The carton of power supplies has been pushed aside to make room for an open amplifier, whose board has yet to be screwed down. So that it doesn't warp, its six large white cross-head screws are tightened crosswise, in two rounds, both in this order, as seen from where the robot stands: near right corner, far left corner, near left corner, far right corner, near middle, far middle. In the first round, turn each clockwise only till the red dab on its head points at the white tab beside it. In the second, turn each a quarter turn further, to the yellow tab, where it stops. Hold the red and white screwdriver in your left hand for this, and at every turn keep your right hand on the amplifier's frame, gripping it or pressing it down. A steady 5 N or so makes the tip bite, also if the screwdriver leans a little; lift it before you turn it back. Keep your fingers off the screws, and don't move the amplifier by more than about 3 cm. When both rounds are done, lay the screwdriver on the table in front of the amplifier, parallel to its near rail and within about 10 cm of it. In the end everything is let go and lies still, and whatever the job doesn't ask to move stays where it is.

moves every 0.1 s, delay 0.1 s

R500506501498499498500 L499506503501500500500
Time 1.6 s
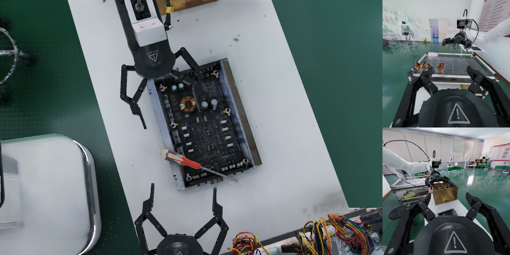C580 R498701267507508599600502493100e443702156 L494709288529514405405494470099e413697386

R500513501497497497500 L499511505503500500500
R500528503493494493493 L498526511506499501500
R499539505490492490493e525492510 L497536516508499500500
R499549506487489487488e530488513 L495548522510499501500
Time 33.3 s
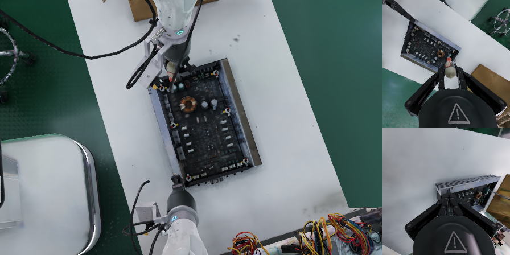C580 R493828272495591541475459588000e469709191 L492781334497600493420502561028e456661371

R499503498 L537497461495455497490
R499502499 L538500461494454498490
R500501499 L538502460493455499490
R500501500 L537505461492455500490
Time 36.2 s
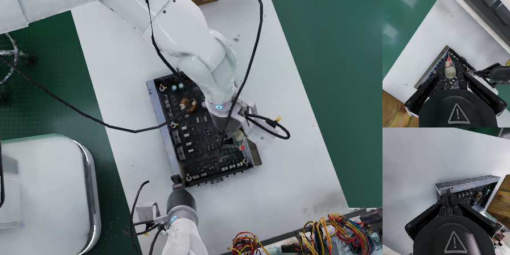C580 R493828272495591541474459588000e470708191 L531792294522596481445496416028e470674346

R499503498 L498505499
R498503498 L496506499
R499503498 L497505500501506499490
R499503498 L497505500502513498490e498508501
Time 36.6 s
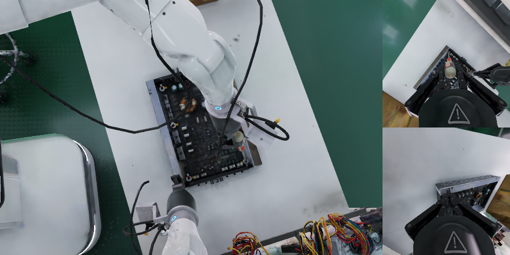C580 R493828272495591541474459588000e470708191 L531793294522596481443496418028e470674346

R498503498 L498505500505525496490e498509501
R499503498 L497505500508536493490
R499503498 L497505500510541492490
R498503498 L497505501510542492490
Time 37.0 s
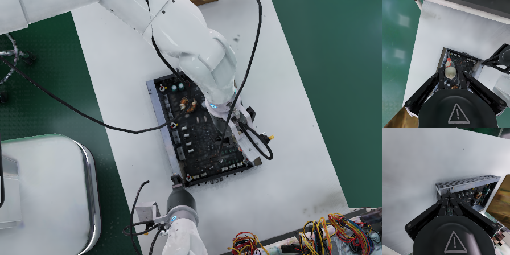C580 R493828272495591541474459588000e470708191 L531793294522595480415509449028e469676346

R499503498 L497505501510543492490
R499503498 L497505501510543492490
R498503498 L498505501510542492490
R499503498 L498505501510543491490
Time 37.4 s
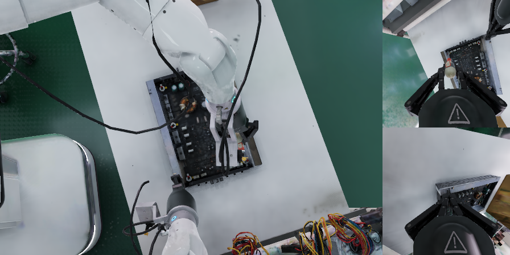C580 R493828272495591541474459588000e470708191 L531793293522595479404525513028e469676346

R499503498 L498505501510543491490
R498503498 L498505501510543491490
R499503498 L498505501510542491490
R499503498 L498505500510543491490
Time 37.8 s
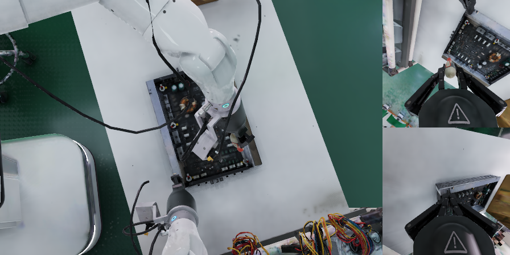C580 R493828272495591541474459588000e469708191 L531793293522595480437530572028e469675346

R498503498 L497505500510543492490
R499503498 L497505500510542492490
R499503498 L496505499510541492490e499507499
R498503498 L495505499510540493490e499508499
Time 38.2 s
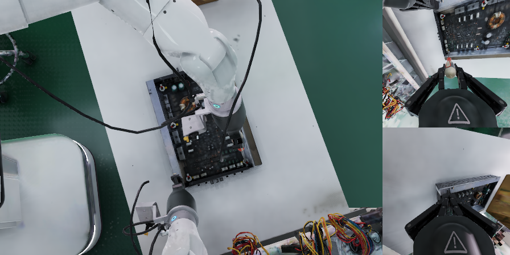C580 R493828272495591541474459588000e469708191 L532792293522595480505520598028e469676346

R499503498 L494505500507529495490
R498503498 L494506501504518497490
R498503498 L496503502502508499490
R498503498 L498499502
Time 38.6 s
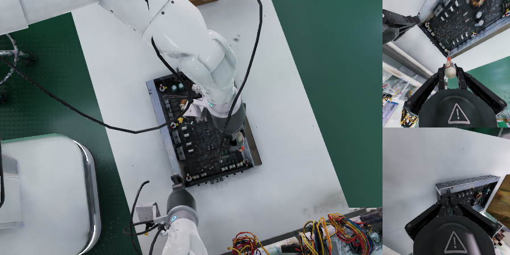C580 R493828272495591541474459588000e469708191 L531792293523595480535511593028e469676346

R499503498 L496489504500496503490
R499503498 L494480505499492504490
R498503498 L488474507498480507490
R499503498 L481473509497471510490
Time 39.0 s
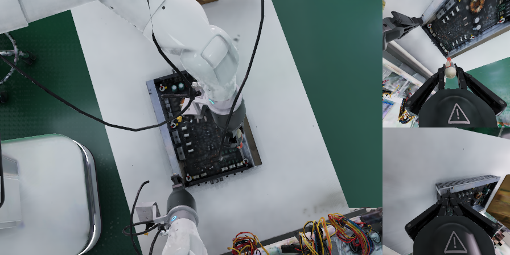C580 R493828272495591541474459588000e469708191 L529787295520596481525513596028e470673347

R498503498 L472480513498463512490
R498503498 L465488517498457514490
R499502499 L460494518500455514490
R499501499 L461495519501453513490
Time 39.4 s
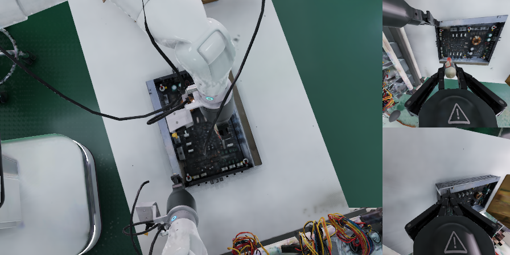C580 R493828272495591541474459588000e469708191 L518780300511599488465516592028e470666348

R500501499 L461499517502454512490
R500500500 L461502519503454512490
L461504518505455510490
L462504517506455509490
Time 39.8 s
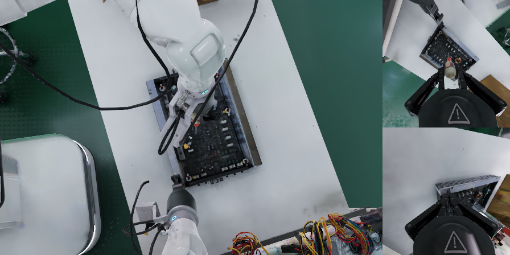C580 R493828272495591541475459588000e470708191 L503780308500600495412503547028e469663349

L471504512505468506490
L481503509503479504490
L491501504501490502490
L496500502
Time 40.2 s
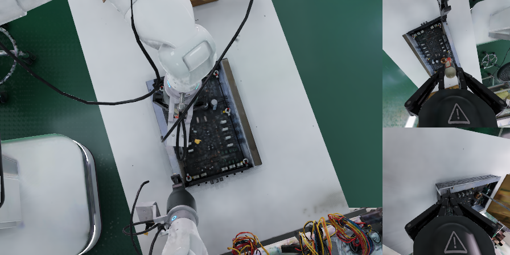C580 R493828272495591541475459588000e470708191 L493781312494600500400494506028e469663350

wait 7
L500504501
R500501499 L499508501
L499514501
L500517500
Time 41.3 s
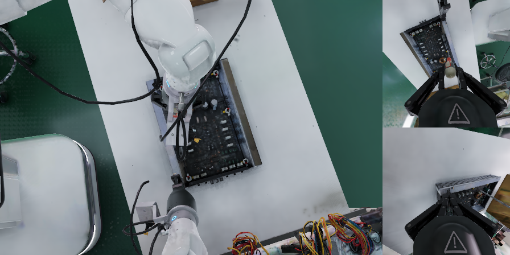C580 R493828272495591541475459588000e470708191 L492783313493600500400493505028e469664350

R500501499 L500516500
R499502499 L500513499
R499502499 L500508499e502500496
R499502499 L501505499e502498496
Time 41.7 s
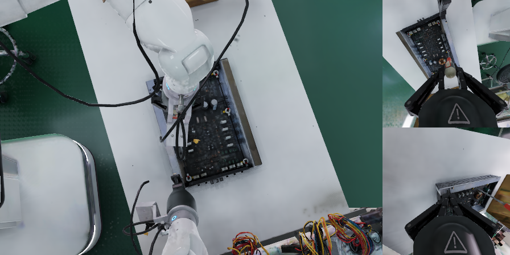C580 R493828272495591541475459588000e470708191 L492789313493600500400493505028e469667350

R499502499 L502502498
R499503499 L501501498
R499503498 L500502499
R498503498 L500503500
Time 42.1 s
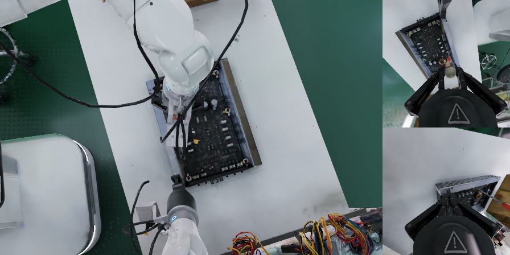C580 R493828272495591541474459588000e470708191 L492790313493600500400493505028e469667350

R498503498 L500504500
R499503498 L501504500
R498503498 L499505500
R498503498 L497506501
